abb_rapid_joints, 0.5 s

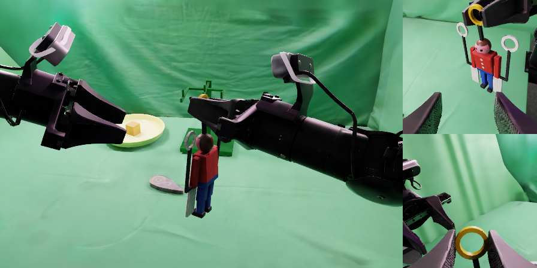R joints 39 52 -24 -43 -38 56, 169 -38 314, 41 91 8, 87 -37 -33, 28. L joints -20 48 -46 -61 54 69, 145 82 291, 32 -85 -42, -94 -33 -4, 49. Camera -273 -99 511, 87 14 -47, 16 -99 0
T_ROB_R: MoveAbsJ [39.1,52.4,-24.2,-42.8,-38.1,56.0], vmax, fine, tool0;
T_ROB_R: g_MoveTo 27.8;
T_ROB_L: MoveAbsJ [-20.2,48.2,-45.9,-60.7,54.3,68.8], vmax, fine, tool0;
T_ROB_L: g_MoveTo 49.0;

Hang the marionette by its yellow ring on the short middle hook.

T_ROB_R: MoveAbsJ [38.1,52.2,-24.7,-45.8,-51.5,53.7], vmax, fine, tool0;
T_ROB_R: g_MoveTo 23.0;
T_ROB_L: MoveAbsJ [-24.4,58.2,-51.3,-71.2,59.2,78.8], vmax, fine, tool0;
T_ROB_L: g_MoveTo 43.7;
